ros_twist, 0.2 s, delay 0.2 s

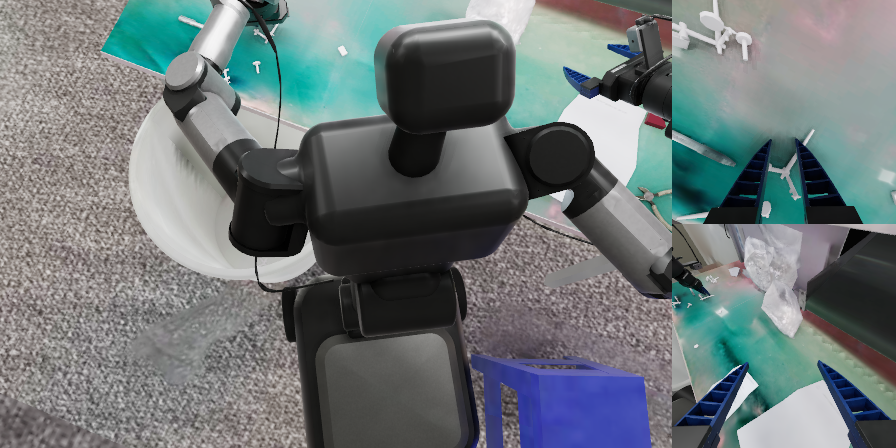R 233 -424 227, 74 29 -60, 35 -94 -3, 102. L 548 207 15, 27 0 -96, 0 -100 0, 33. Camera -244 145 1175, 23 -3 -97, -14 -99 0

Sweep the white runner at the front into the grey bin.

right_twist: {linear: {x: 0.000, y: 0.000, z: 0.000}, angular: {x: 0.00, y: 0.00, z: 0.00}}
right_gripper: {position: 0.102}
left_twist: {linear: {x: -0.098, y: -0.049, z: 0.000}, angular: {x: 0.02, y: 0.04, z: -0.15}}
left_gripper: {position: 0.034}
